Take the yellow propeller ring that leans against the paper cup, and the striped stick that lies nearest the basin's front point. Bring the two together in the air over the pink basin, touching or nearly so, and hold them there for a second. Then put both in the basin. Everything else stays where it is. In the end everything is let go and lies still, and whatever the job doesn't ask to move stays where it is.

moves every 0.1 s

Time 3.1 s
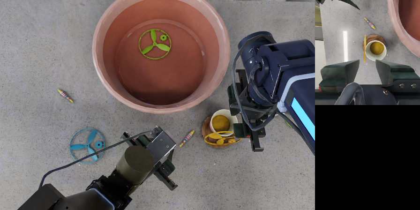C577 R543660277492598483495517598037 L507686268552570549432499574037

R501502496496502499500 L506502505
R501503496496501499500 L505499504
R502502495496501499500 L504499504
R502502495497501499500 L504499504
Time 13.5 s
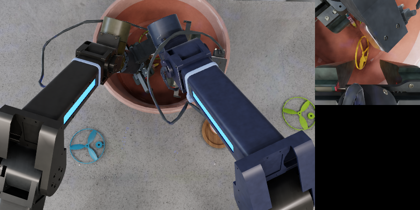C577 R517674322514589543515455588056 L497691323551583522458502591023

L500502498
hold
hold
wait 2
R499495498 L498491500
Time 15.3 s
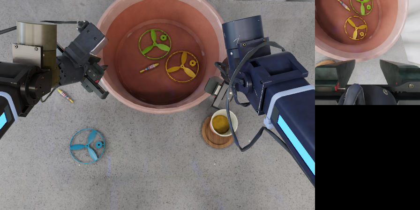C577 R537654310499590543543462582056 L469656310543580541431500572023

R497497499501501504500 L496493501
R497497500 L499495503
R497497500 L499495502
R497497501 L499495502
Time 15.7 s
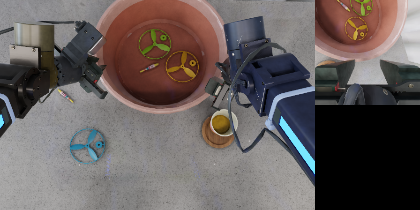C577 R537654309498590543544462581056 L469655310543580542430500571023

R497497500 L499496502
R498498500 L499498502
hold
hold
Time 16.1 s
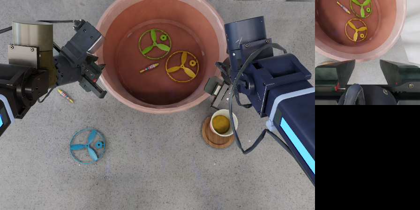C577 R537654309497590544545462581056 L468655311543579543430500571023

hold
hold
hold
hold
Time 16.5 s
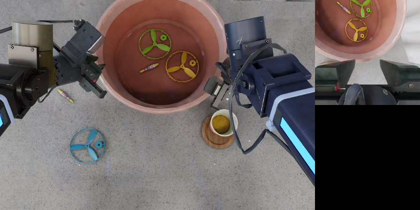C577 R537654309496590544545462581056 L468655311543579543430500571023

hold
hold
hold
hold
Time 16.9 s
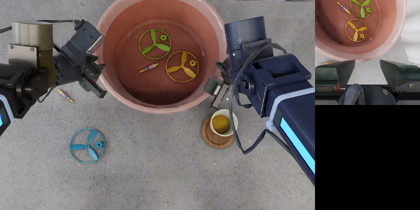C577 R537654309496590544545462581056 L468655311543579543430500571023

hold
hold
hold
hold
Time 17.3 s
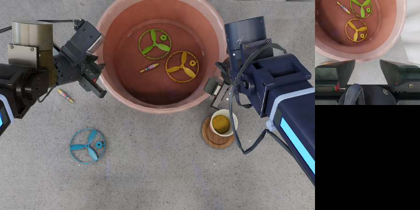C577 R537654309496590544545462581056 L468655311543579543430500571023

done
